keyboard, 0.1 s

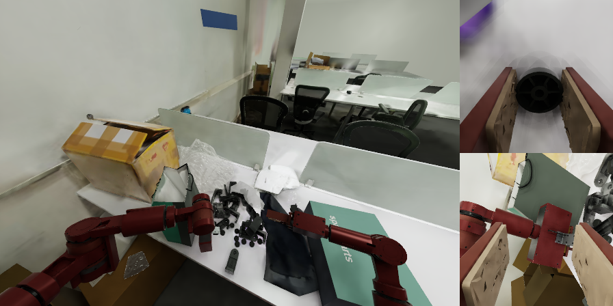R 150 463 252, -88 22 43, 36 89 29, 34. L -82 689 265, 0 100 0, 14 0 -99, 22. Base. Camera 703, 1 62 78, 100 -2 0

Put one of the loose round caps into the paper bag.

R> x1 L> d1 r6 s1 x22
